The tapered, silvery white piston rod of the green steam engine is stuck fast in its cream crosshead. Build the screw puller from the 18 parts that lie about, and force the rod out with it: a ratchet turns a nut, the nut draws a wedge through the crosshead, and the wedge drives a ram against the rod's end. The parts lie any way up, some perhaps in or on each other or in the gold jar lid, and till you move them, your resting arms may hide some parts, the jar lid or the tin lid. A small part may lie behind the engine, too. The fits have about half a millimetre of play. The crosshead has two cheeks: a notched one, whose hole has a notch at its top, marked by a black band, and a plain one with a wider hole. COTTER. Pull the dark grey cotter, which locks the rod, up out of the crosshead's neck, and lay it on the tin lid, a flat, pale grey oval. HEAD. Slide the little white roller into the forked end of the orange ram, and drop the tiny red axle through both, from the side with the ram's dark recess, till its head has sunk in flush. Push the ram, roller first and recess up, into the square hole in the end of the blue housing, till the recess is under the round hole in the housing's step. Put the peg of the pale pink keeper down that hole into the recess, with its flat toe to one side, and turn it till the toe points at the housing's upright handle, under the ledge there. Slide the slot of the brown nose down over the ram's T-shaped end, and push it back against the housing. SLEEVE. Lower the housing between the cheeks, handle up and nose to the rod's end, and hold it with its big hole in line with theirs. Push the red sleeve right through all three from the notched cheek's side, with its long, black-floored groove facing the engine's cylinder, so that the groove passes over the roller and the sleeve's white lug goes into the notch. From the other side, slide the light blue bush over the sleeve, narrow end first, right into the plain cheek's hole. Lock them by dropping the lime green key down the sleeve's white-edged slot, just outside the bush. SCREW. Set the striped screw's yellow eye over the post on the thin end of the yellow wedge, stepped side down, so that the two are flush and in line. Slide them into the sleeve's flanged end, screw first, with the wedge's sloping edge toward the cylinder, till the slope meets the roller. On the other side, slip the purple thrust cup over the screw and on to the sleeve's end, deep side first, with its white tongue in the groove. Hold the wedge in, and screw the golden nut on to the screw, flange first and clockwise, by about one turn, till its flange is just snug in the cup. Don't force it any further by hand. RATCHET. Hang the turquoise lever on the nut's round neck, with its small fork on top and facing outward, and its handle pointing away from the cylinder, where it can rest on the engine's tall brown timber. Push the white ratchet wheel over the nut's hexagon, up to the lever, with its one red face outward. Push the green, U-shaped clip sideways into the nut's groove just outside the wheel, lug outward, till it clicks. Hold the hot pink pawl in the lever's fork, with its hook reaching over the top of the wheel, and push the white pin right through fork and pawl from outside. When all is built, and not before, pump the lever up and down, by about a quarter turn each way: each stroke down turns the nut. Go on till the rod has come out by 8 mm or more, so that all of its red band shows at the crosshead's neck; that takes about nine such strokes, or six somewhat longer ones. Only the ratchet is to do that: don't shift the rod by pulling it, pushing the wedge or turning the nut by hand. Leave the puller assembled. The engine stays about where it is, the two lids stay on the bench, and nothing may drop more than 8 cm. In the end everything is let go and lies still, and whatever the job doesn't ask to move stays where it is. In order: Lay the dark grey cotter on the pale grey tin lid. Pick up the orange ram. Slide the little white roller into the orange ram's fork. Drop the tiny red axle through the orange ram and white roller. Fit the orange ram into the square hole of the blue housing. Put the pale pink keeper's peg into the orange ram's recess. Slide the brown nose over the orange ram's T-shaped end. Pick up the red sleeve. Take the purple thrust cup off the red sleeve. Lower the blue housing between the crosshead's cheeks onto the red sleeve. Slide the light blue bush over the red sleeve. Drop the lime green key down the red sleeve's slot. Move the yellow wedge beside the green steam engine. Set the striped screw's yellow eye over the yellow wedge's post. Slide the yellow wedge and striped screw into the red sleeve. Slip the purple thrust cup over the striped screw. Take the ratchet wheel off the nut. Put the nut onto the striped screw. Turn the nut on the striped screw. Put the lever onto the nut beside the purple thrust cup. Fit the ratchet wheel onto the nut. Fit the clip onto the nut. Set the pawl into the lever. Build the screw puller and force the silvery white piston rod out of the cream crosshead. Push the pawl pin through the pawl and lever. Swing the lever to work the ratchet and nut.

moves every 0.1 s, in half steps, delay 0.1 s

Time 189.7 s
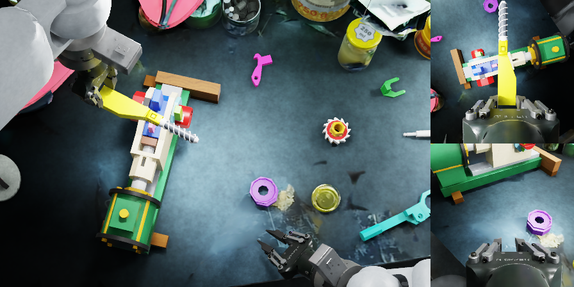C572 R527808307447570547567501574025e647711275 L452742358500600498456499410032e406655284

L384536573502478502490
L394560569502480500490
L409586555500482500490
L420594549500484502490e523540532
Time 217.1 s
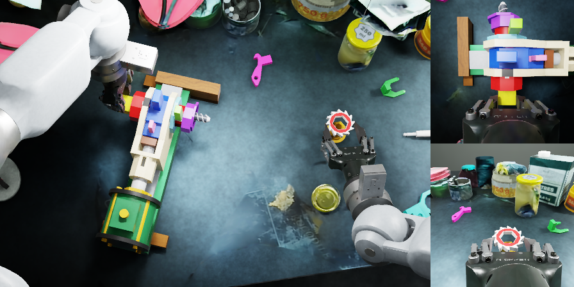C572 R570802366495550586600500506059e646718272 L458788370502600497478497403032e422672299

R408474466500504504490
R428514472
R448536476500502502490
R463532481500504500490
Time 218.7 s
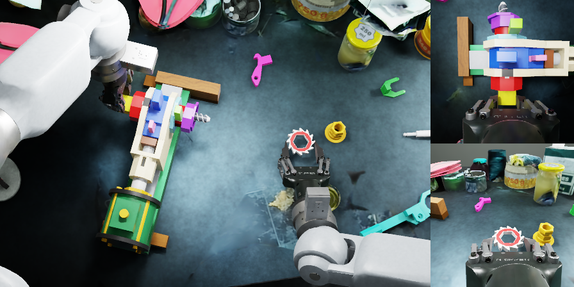C572 R550809358500550587600500500059e632738272 L458788370502600497478497403032e422672299

R498504496
R496504496
R498504496
R498502496
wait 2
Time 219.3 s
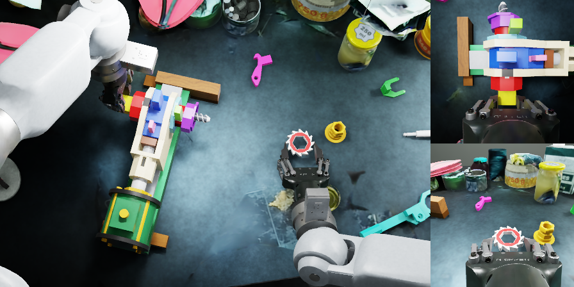C572 R549809357500550587600500500059e632738272 L458788370502600497478497403032e422672299

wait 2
R500516500
R500534500
R500538498
R502530498
R500518500
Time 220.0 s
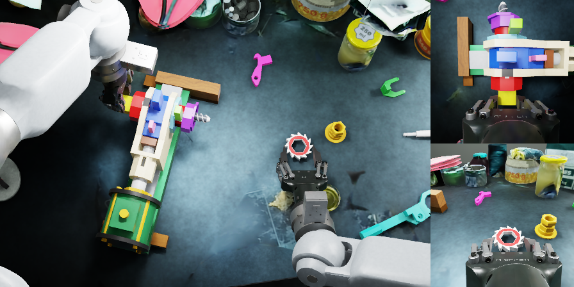C572 R549815357500550587600500500059e630740271 L458788370502600497478497403032e422672299

R500514500
R500508502
hold
R500502500500500498514
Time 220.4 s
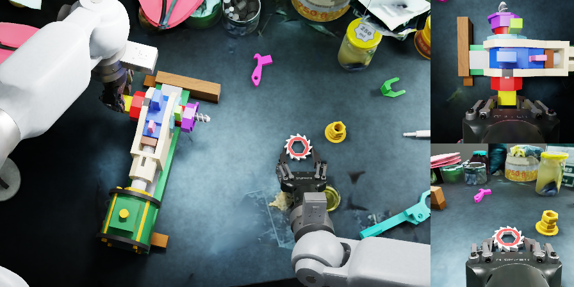C572 R549817357500550587600500500059e630741271 L458788370502600497478497403032e422672299

R500502500500500498513
R500502498500500500511
hold
hold
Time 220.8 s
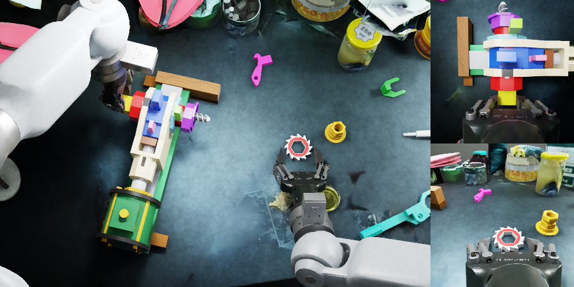C572 R549817357500550587600500500070e630741271 L458788370502600497478497403032e422672299

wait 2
R501490482
R501480462
R496468448504494500500
R497462444506486500500e535474467
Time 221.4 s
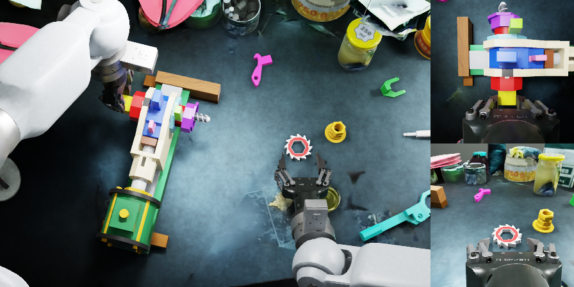C572 R549813351499548588600500502070e633738269 L458788370502600497478497403032e422672299

R503476466512468501472e550448474
R504488494520454502472
R519494510524452498480
R521498508523450494495
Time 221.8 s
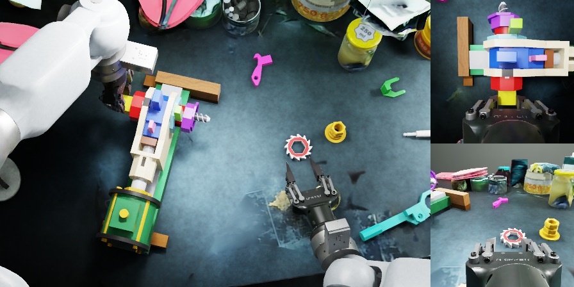C572 R548809348476539589596501526045e640729266 L458788370502600497478497403032e422672299

R521496512521450490500
R521494518521450490500
R518492520519450488500
R522494520519450484500
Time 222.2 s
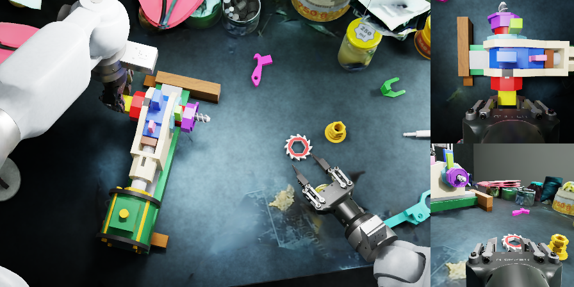C572 R550808348445529578580490560043e647718268 L458788370502600497478497403032e422672299

R520490522520452482500
R522492522518452477500
R520488522516452475500e507476507
R520486526516454473500e505482506
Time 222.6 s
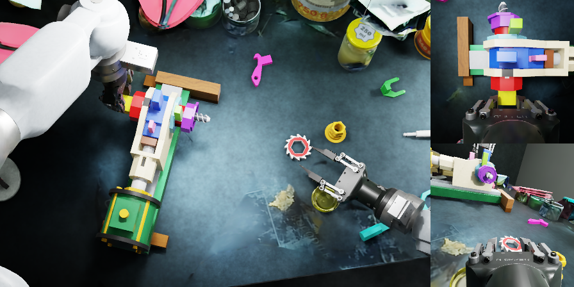C572 R552807349423530556550473583043e649711272 L458788370502600497478497403032e422672299

R520486528516458471500
R520486528517458469500
R518482530515460465500
R517482532513462463500
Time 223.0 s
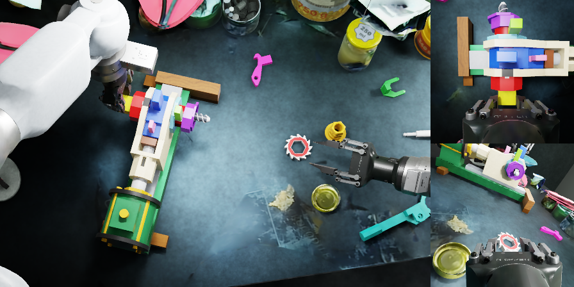C572 R556807352417547530508457590043e649707274 L458788370502600497478497403032e422672299

R514478529513464461500
R512480529513466459500
R510478527512470455500
R508476527510474453500
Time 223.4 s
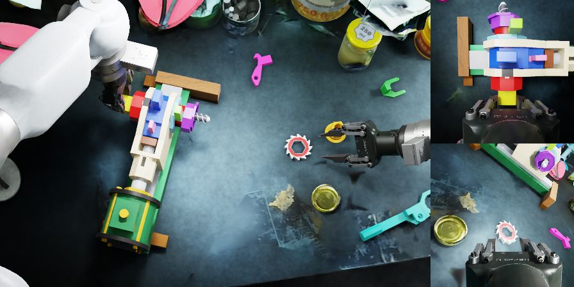C572 R560806355428567515476455586043e649704278 L458788370502600497478497403032e422672299

R504474524510476453500
R502476524510480453500
R500476522508484451500
R500478520508488449500
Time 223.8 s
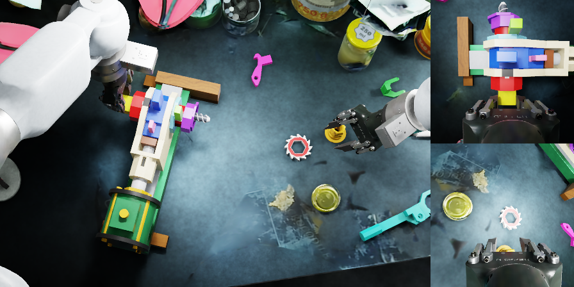C572 R565804359460591510446468578043e646704285 L458788370502600497478497403032e422672299

R499480518508494449500
R499482516506498448500
R497482514506502452500
R497484516508506454500
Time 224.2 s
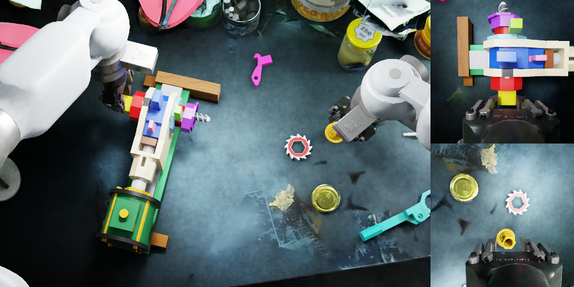C572 R568802361494599512437486576043e639707295 L458788370502600497478497403032e422672299

R497488512505508462500
R493492509504508470500
R499494510503506484500
R494496503e491488517
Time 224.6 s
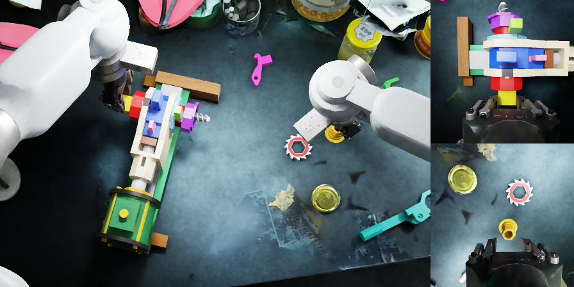C572 R569800363520597515440500580043e629710305 L458788370502600497478497403032e422672299

R500496504e499486508
R501496506
R500498504
R500496504
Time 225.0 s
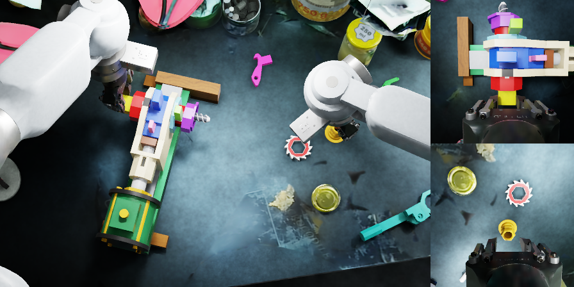C572 R568800363520597515440500580043e628710307 L458788370502600497478497403032e422672299

R500496504
R500498504
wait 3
R506524504
R511550509500504500500
R514556503
R512546499e491496509
R508534501e495488512
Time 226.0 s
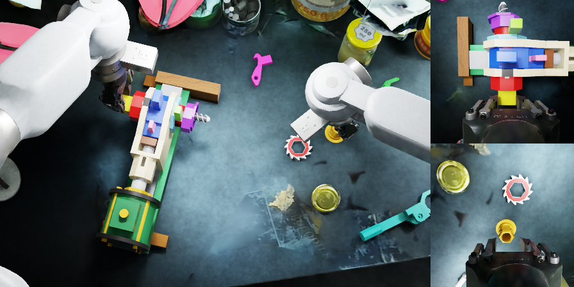C572 R570807365520597515442499581043e627711307 L458788370502600497478497403032e422672299

R508526501
R504516498
R500508496
R500504494498500500460
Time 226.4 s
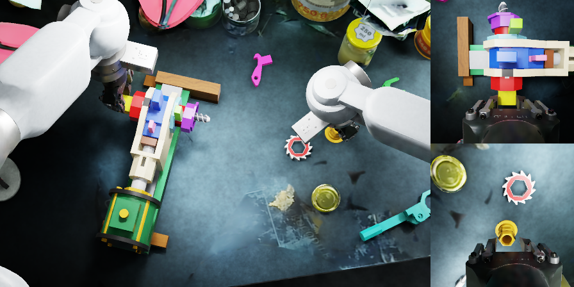C572 R571811366521597516442499581043e627710308 L458788370502600497478497403032e422672299

R499504494498500500460
R499504494498500500470
R499504494498500500470
R499504494498500500470
R499476494
R499450494
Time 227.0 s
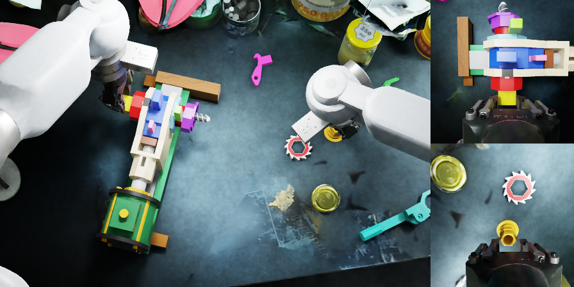C572 R571810365521597514442501581032e627708308 L458788370502600497478497403032e422672299

R498428506
R497424508e513450507
R498454506e507462507
R501482506
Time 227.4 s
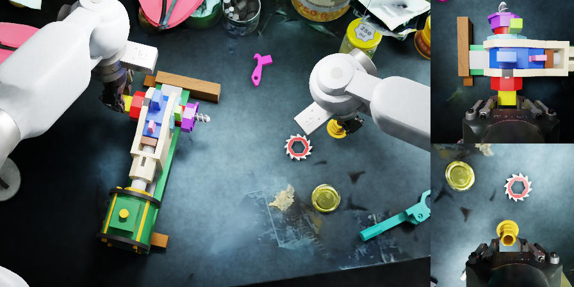C572 R571798366520597515442500581032e629704309 L458788370502600497478497403032e422672299

hold
hold
hold
R476496500517488515490
R454492500532478531490
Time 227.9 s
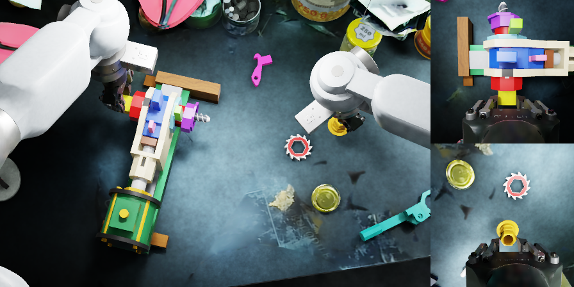C572 R570798366518597518441497580032e630702308 L458788370502600497478497403032e422672299

R443490485533474535490
R433490484533472535490
R429488486535472535490
R431490484533472535490
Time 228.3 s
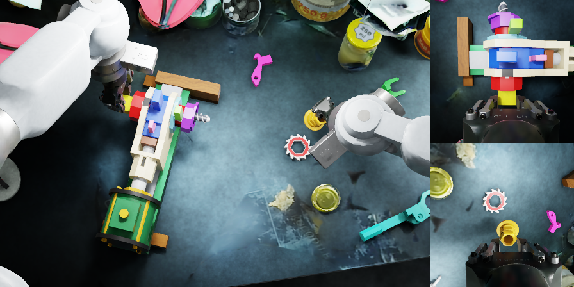C572 R555795367485587546432457560032e642701294 L458788370502600497478497403032e422672299

R429492484533472535490
R431496484533474535490
R431498480531474535490
R433500482531474533490
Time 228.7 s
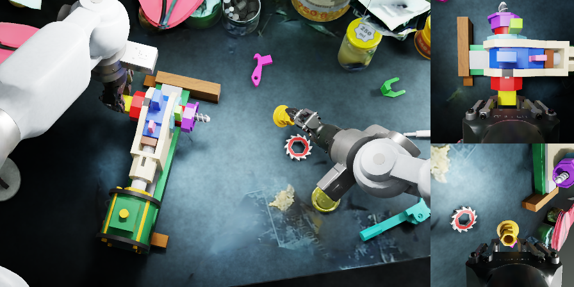C572 R540791366457568559438430534032e646701286 L458788370502600497478497403032e422672299

R435500487531474533490
R433502486531474535490
R437502491533476535490
R439506491533476533490
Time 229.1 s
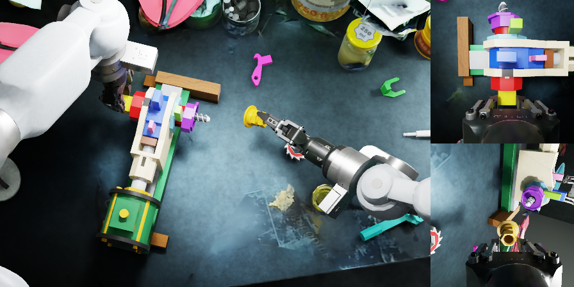C572 R525787364430536562456410503032e644707286 L458788370502600497478497403032e422672299

R438506493533474533490
R440504495533474533490
R456508498528480526490e445578511
R468508501524484522490e447568508
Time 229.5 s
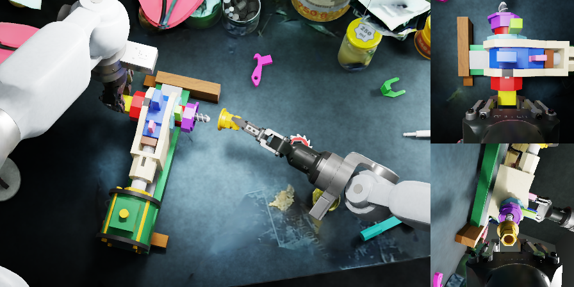C572 R512785362414502552481406473032e635721290 L458788370502600497478497403032e422672299

R487506507513492513490
R497510508
R502502504
hold
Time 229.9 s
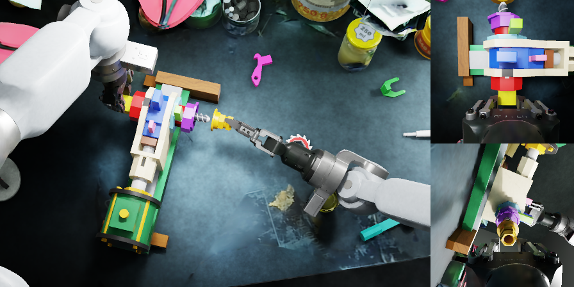C572 R509786362412492547490407465032e630728291 L458788370502600497478497403032e422672299

hold
R492500499
R488500497
R490502499
R492502501
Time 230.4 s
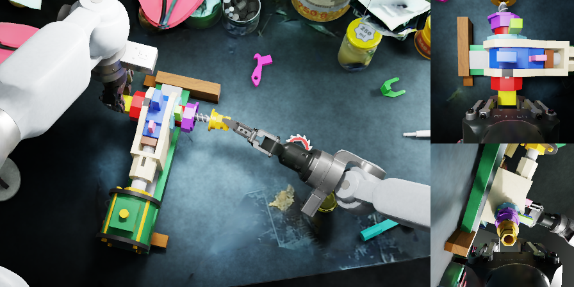C572 R508785362412491547491407465032e629729291 L458788370502600497478497403032e422672299

R488500503
R488500505
R486498505
R492498505
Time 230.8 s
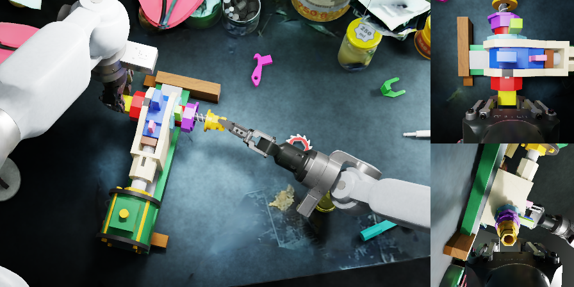C572 R505786362412491547491407465032e628730292 L458788370501600497478497403032e422672299

R496496504
R496496502
R496496502
R496496502
R496496502
R496496502
hold
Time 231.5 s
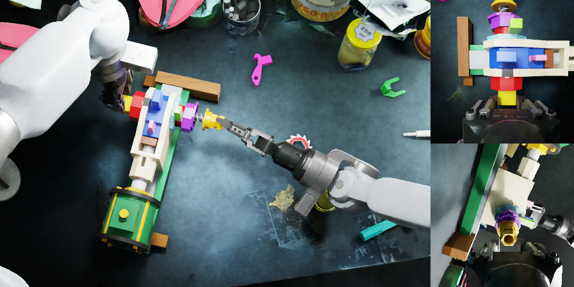C572 R505786362412491547490407465032e627730292 L458788370502600497478497403032e422672299

hold
hold
R498502502502500498490
R496502502
R492500501502498500490
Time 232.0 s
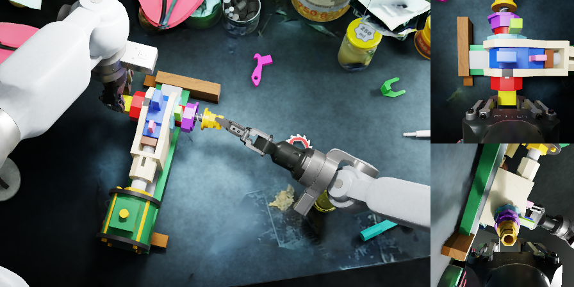C572 R504785363412491547490407464032e627730292 L458788370502600497478497403032e422672299

R492502501
R496502502
hold
hold
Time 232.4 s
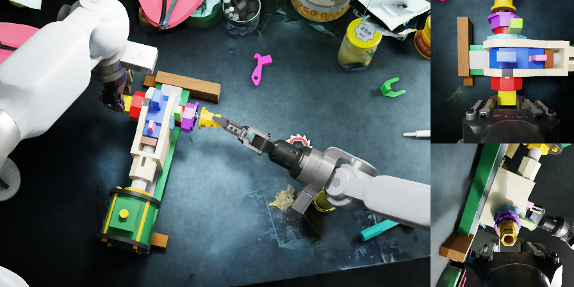C572 R503785363412491546490407463032e627730293 L458788370502600497478497403032e422672299

hold
R498502498490500503490
R498502500479500506490
R498500500473500506490
R498500500473500506490
R496498500473500508490
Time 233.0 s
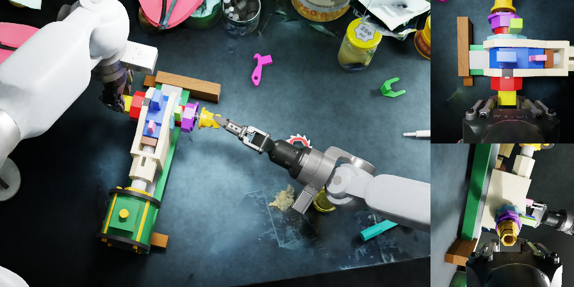C572 R503786363412495547494403477032e627730293 L458788370502600497478497403032e422672299

R496498500473502508490
R494498500473500506490
R494498498473500506490
R494498498473500508490
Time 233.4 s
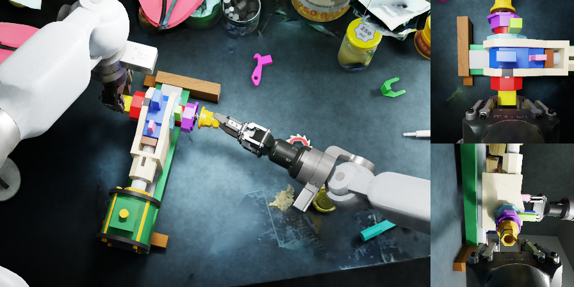C572 R503787364412500548498400497032e629728292 L458788370501600497478497403032e422672299

R494498498473500508490
R492498497473500506490
R492498497473500506490
R494498498486498505490
